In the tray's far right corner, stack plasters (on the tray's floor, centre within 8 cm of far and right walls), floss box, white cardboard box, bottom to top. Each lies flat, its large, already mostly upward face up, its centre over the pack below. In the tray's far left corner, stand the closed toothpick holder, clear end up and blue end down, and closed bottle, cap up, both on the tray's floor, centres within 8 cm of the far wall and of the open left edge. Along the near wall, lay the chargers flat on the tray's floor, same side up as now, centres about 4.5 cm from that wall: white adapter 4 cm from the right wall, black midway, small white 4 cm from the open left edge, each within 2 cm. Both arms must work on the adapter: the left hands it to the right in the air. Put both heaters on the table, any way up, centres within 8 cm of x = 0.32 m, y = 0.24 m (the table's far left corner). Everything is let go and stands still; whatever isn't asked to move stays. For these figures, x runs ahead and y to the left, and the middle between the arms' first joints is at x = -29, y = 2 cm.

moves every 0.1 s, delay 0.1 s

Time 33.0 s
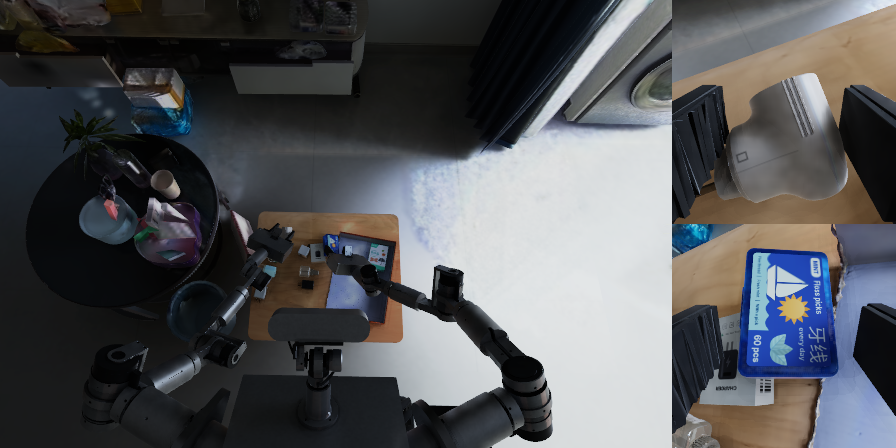C570 R506865362461566564588546507067e580764290 L458863380531567567590501457056e417780268

R499503500
R498503500
R498503500
R498503500
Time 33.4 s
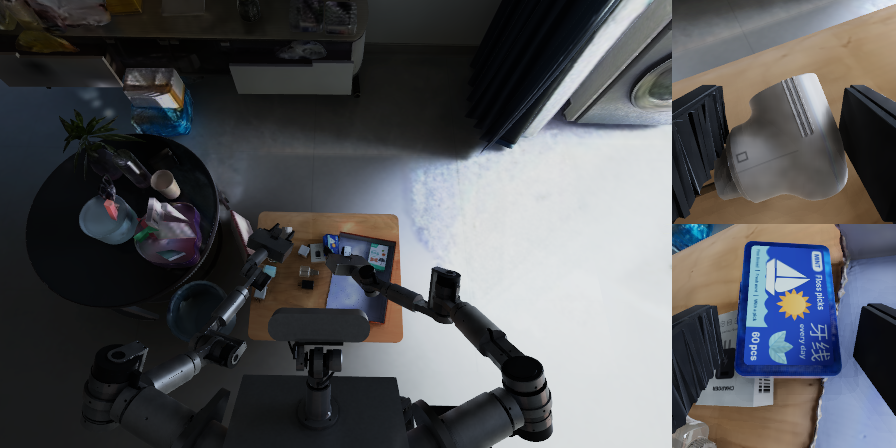C570 R506866362461566564588546507067e578764289 L458863380531567567590501457056e417780268

R498504500
R498503499
R498503499
R498504500
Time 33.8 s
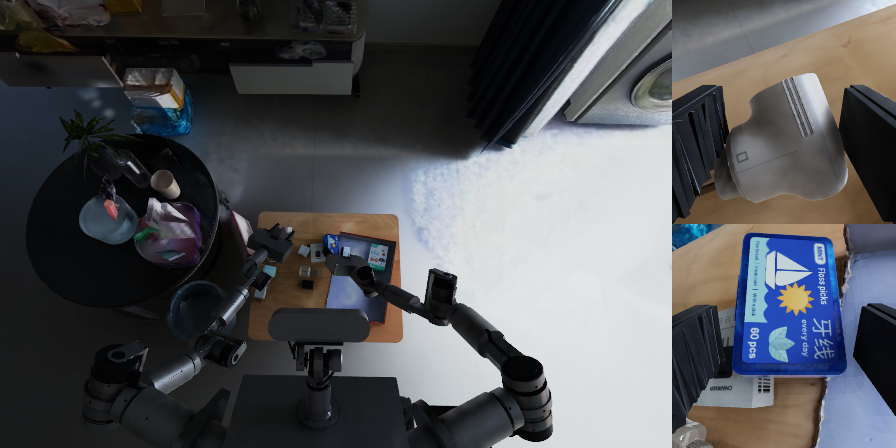C570 R505868362461566564588546507067e575764287 L458863380531567567590501457056e417780268

R498504499
R498503499
R498503499
R498503499
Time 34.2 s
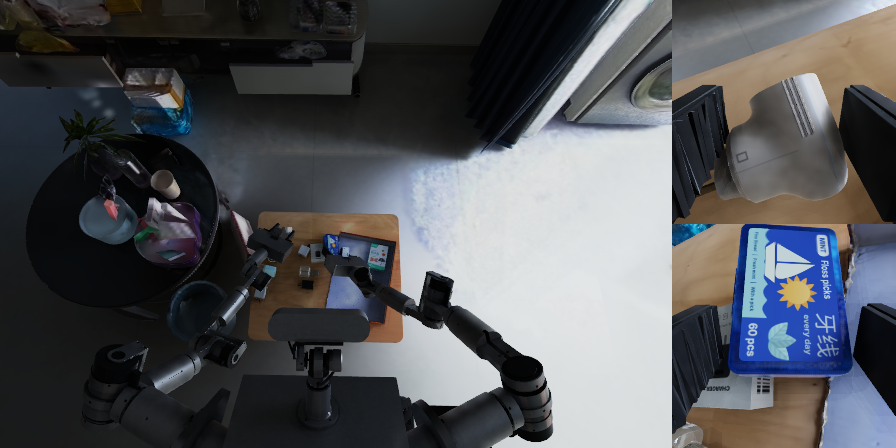C570 R504869362461566564588546507067e571764286 L458863380531567567590501457056e417780268

R499502499
hold
hold
hold
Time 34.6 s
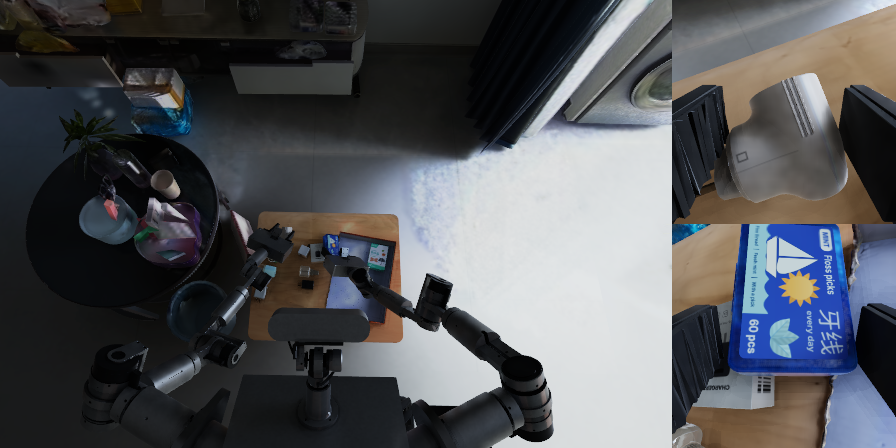C570 R504869362461566564588546507067e568764284 L458863380531567567590501457056e417779268

L503501504
L505503507501501499490
L503506505
L501510501
L500509500
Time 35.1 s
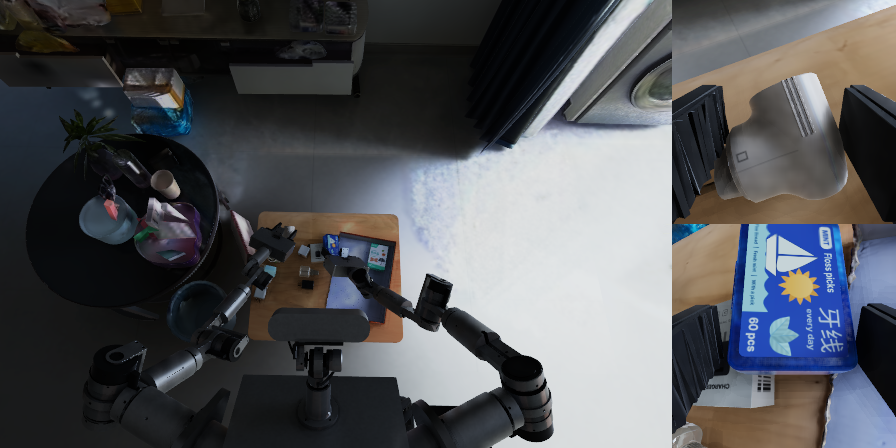C570 R504870362461566564588546507067e568764284 L460865381532566568590501456056e418778271

L500507501
R501500501500500500460 L500503501500500499516
R500500500500500500460 L500500500500500499516
R500500500500500500460 L499500500500500500509
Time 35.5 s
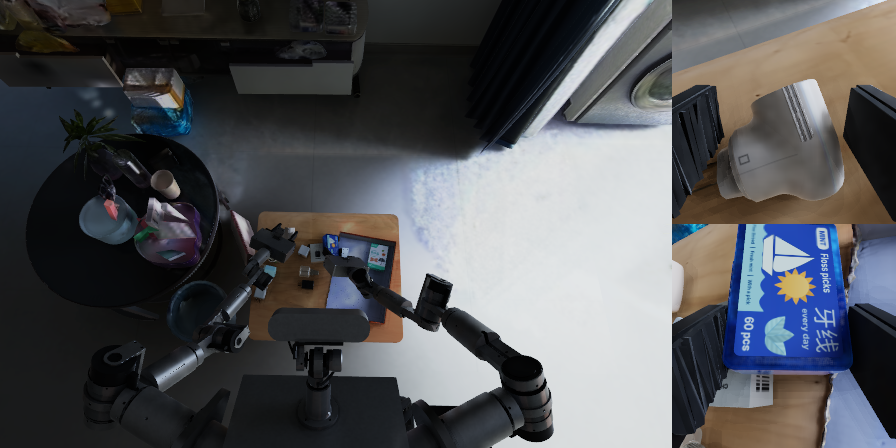C570 R504870362461566564588546507056e568764284 L460867382533566568590500456068e419777273

R500500500500500500460
R500500500500500500460
hold
R500492502 L500494499
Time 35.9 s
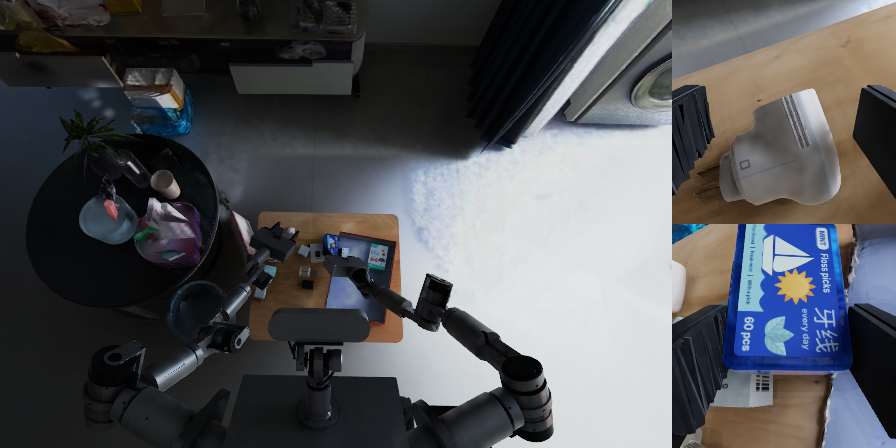C570 R504870362461566564588546507055e569764285 L461866382533566568590500456072e419777273

R500492500 L500494499
R501489499 L501491498
R500473500 L499483495501498500500
R501460501 L499477493503496499500
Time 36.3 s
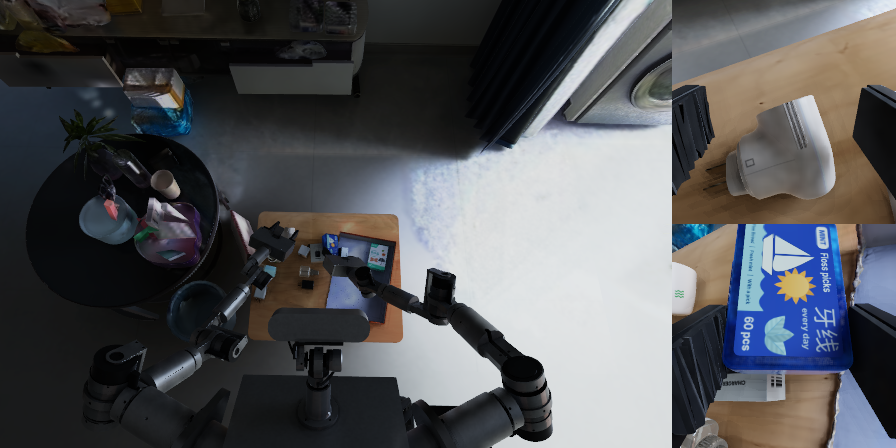C570 R503865361461566564588547506055e576763289 L460862382532566568591500457072e418779269

R509464499500502495490 L497480488503493498483
R517471498500505489490 L496479487503492498483
R517477497500504489490 L495483485503492498495
R516481497500503491490 L495487484504492498500
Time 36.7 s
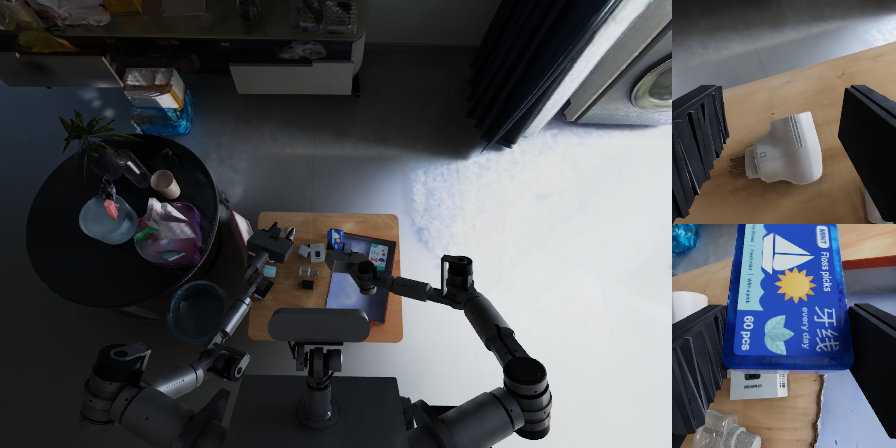C570 R508851360471570565593537501055e588758298 L458852378526561575594500466057e421781258

R510491499500502495490 L497495489502495499500
R501497499 L500500496e496502497
Le491502502
hold
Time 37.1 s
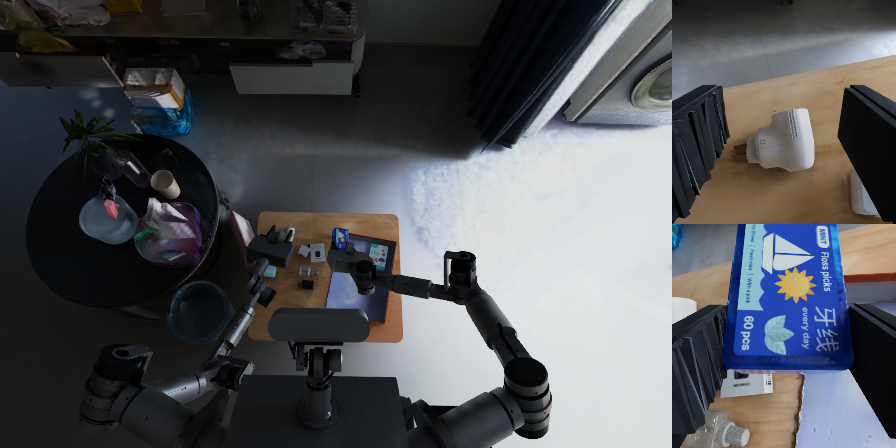C570 R511847360477572566595531499055e589755300 L457850375523559578596499473057e424781251

hold
hold
hold
hold
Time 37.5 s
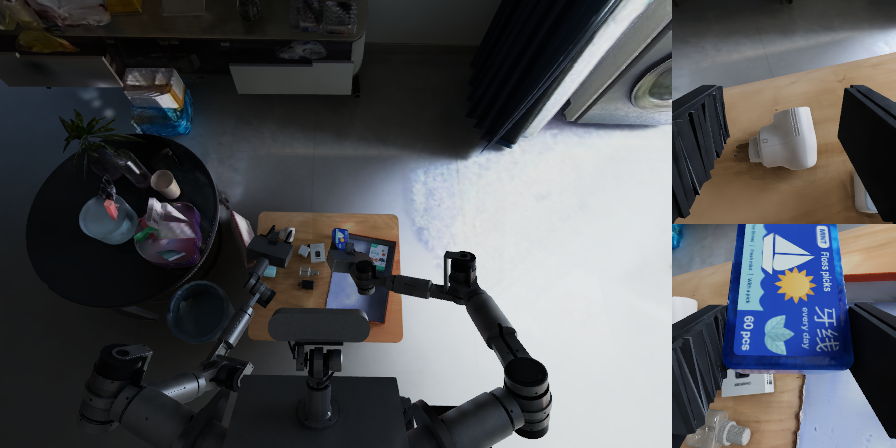C570 R511847360477572566595531499055e589755300 L457850375523559578596500472056e424781251

R510506498500502497490e499500500
R536518491499505489490e499500500
R564527484498508480490e501500500
R579525482498510476490e500500500
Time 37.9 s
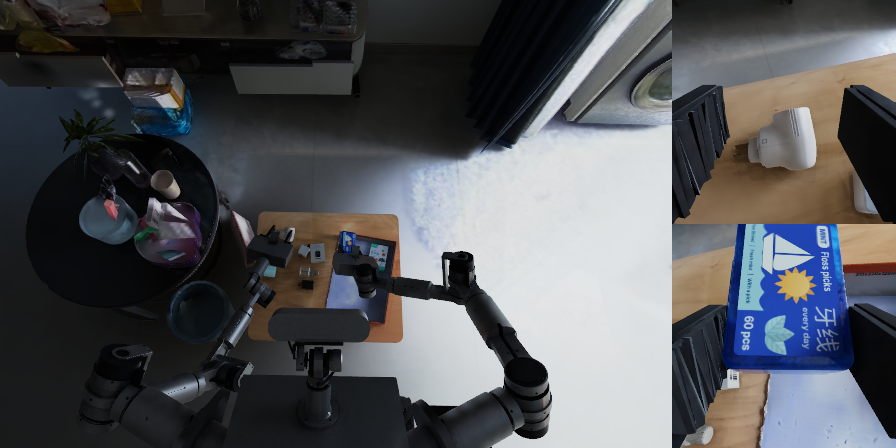C570 R522852357489574566598520494055e589755300 L457850375523559578596500472056e424781251

R575516484500509478490e500499501
R549507490501506485490e500499501
R519502496500502494490e499500500
R502500499
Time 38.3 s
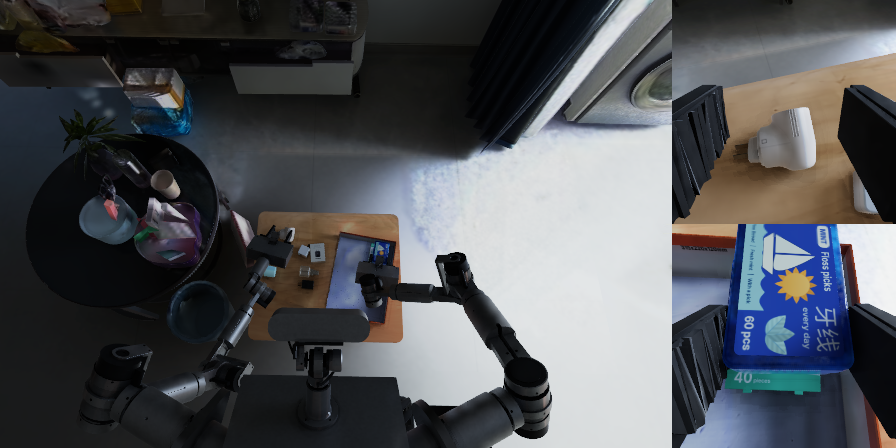C570 R549859351517574565598492482055e589755301 L457850375523559578596500472056e424781251

hold
hold
hold
L498501498e497501498
L491504490500499501500e493503491
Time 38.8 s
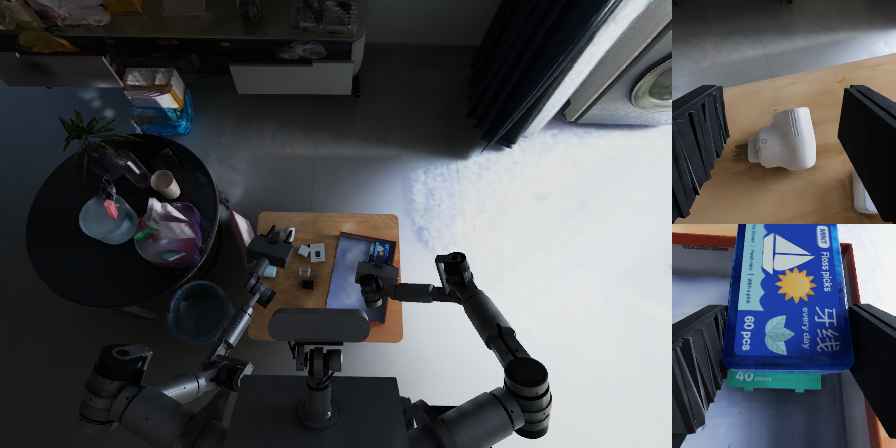C570 R548858351517574565598493482055e589755301 L457850374523559578596499472056e423782250

L483508480500498502500e490504480
L477511470500497502500e486505471
L474511462500497502500e482504463
L474510455500498503500e479502458
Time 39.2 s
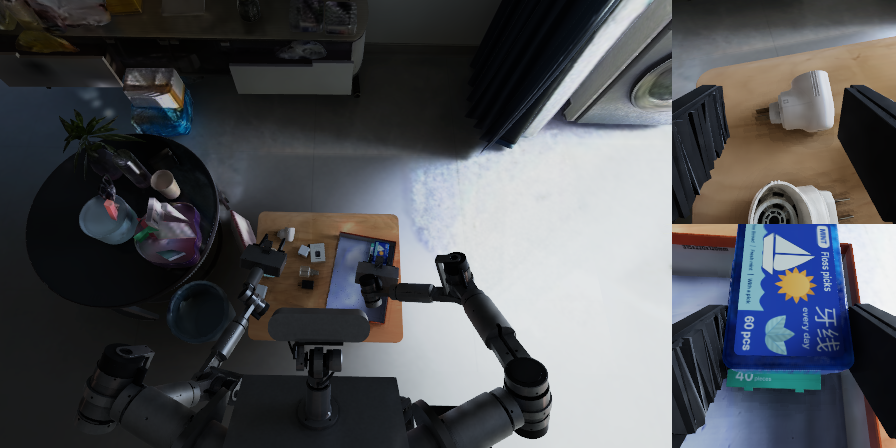C570 R548858351517574565598493482055e589755301 L449853365519559579597501476056e418783241

L475507450e477499453
L478504446500499501500e475496451
L482501444e475492451
L487499445500501500500e476488453
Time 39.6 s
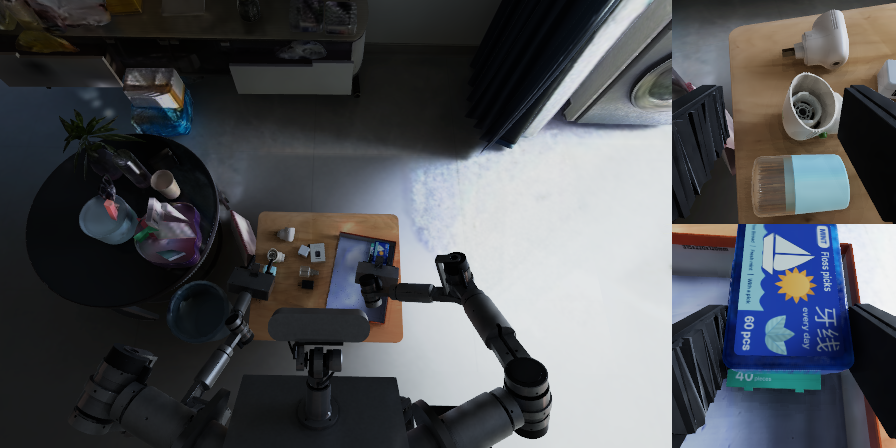C570 R548858351517574565598493482055e589755301 L439855345515559580598503479056e409782222

L490497448e478486457
L493496453499501499500e481485463
L496495461e484485469
L497496470499501499500e489488477
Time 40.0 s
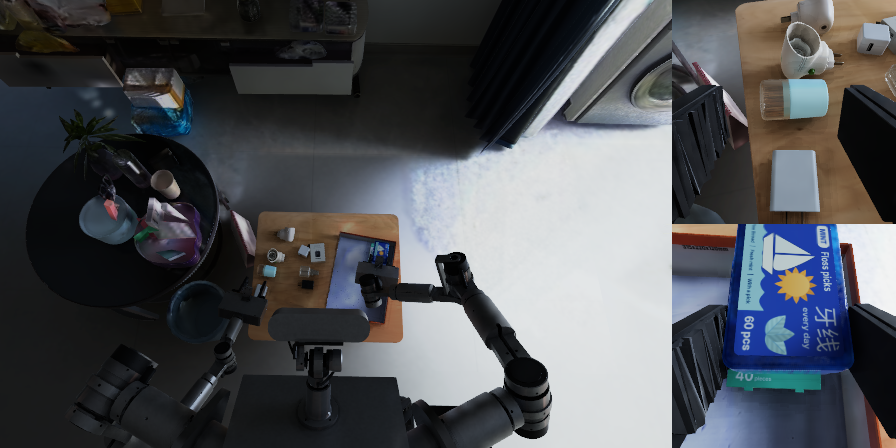C570 R548858351517574565598493482055e589755301 L435853325517558579598501478056e400777206

L498498482e493492486
L499499493e497497495
hold
hold
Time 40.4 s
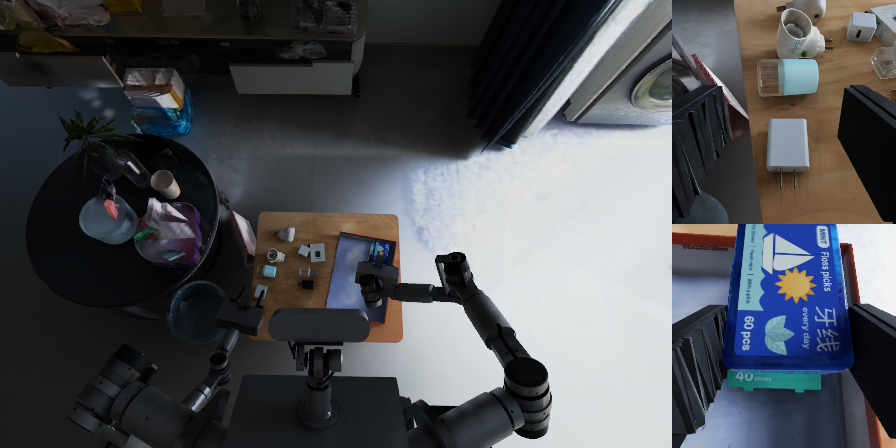C570 R548858351517574565598493482055e589755301 L435852319518559579597500477056e397774201

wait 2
L501502502
L502504503
L503505504e485506511
L503505504e481506514
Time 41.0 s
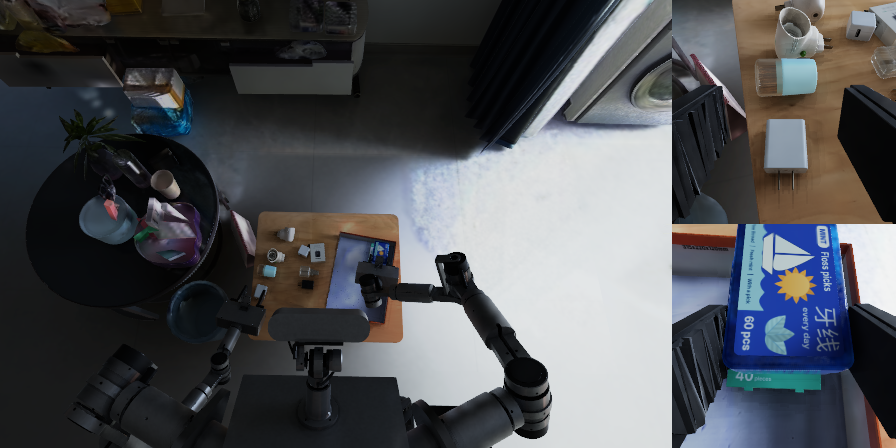C570 R548858351517574565598493482055e589755301 L435853319518559579597500478056e396775202

L503508502
L501511500
L501512500
L500512501e485505515
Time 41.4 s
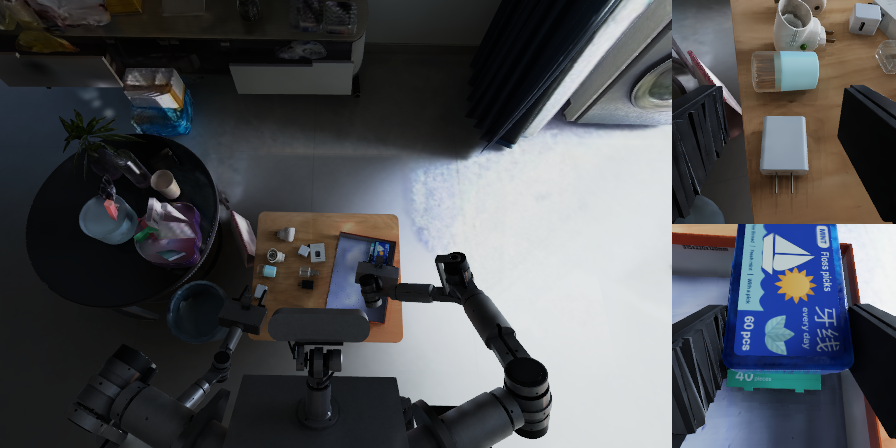C570 R548858351517574565598493482055e589755301 L436857320518559579597500478056e391777207

L500512501e484505516
L500512500
L500511500
L500511500
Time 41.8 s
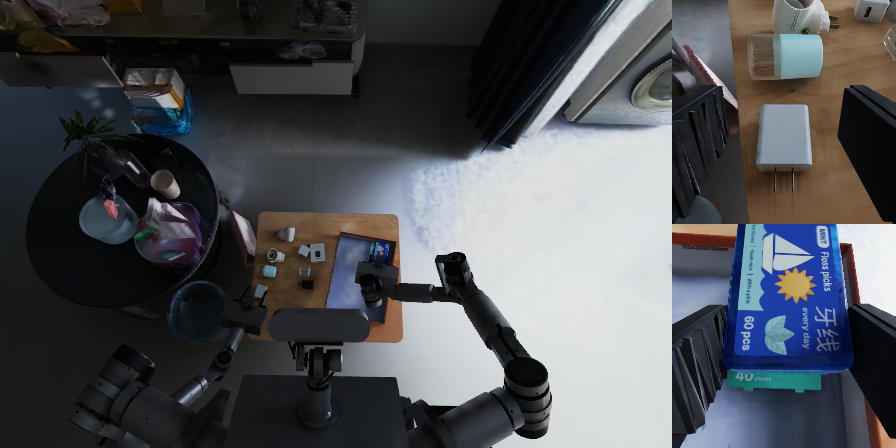C570 R548858351517574565598493482055e589755301 L436862320518559579597500478056e386779213

L501512501
L500512501
R498503499 L500511500
R496505499 L500511500
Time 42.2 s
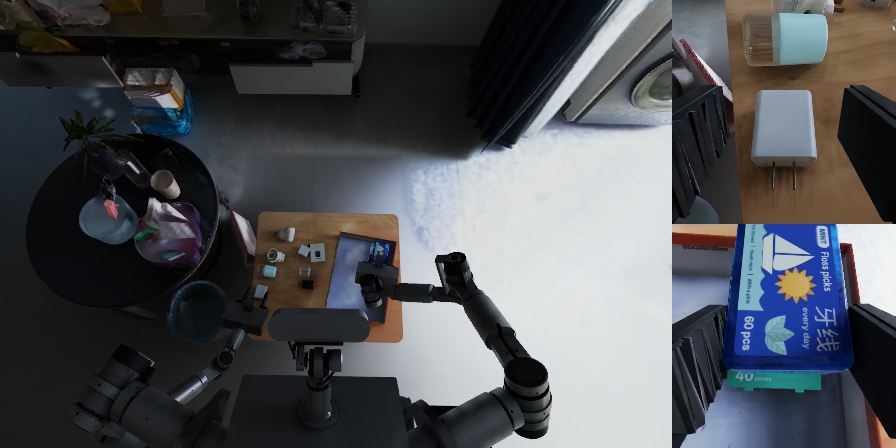C570 R548858351518574565598492482055e589755300 L436867320518559579597500478056e385780217

R496508499 L501512500
R499511499 L501512501
R500509499 L500512501
R500507500 L500512500
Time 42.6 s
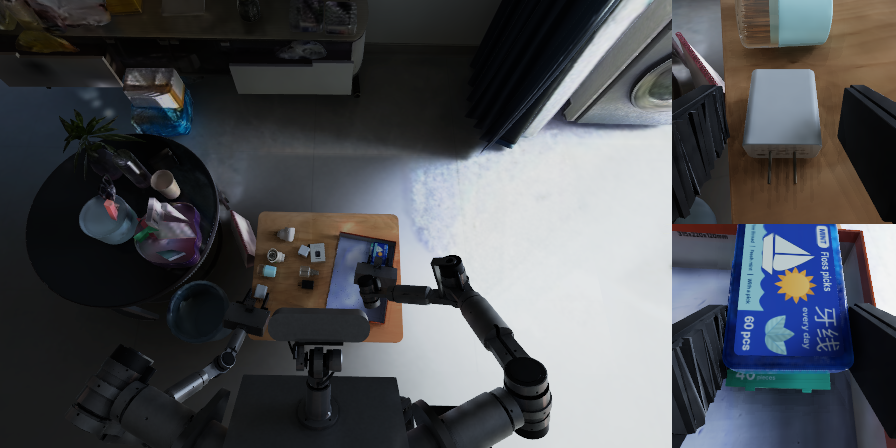C570 R548862351518574565598492482055e586757299 L436872320518559579597500478056e385781221

R500504500499500501514 L500506500500500500460
R501501499499500501513 L500501501500500499460
R500500500500500500507 L500500501500500500462
L500500500500500500462
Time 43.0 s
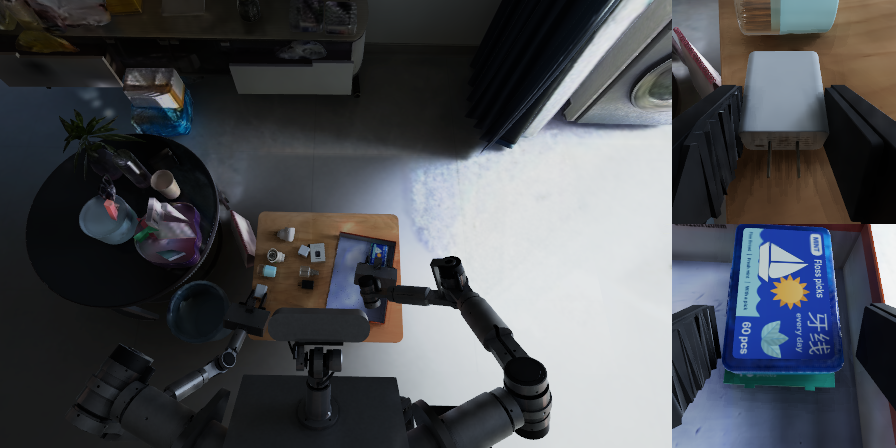C570 R547863350517575564598493482070e586757298 L436874320518559579597500478038e384782224

L500500500500500500462
hold
hold
R500490501 L500495499
R499481502 L499489498
